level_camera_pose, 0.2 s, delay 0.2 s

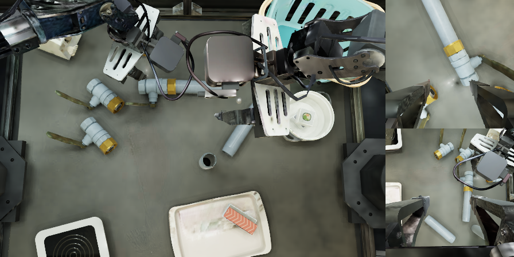R 48 444 121, -59 81 1, -8 -7 99, 58. L -84 629 241, 25 97 -7, -47 6 -88, 52. Camera 734, 2 99 15, 100 -2 0
R512611280441581501492493599058 L479657310525597493453506412052

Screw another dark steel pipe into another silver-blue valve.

R512619269461592501478490597059 L476655323516598489428504431052
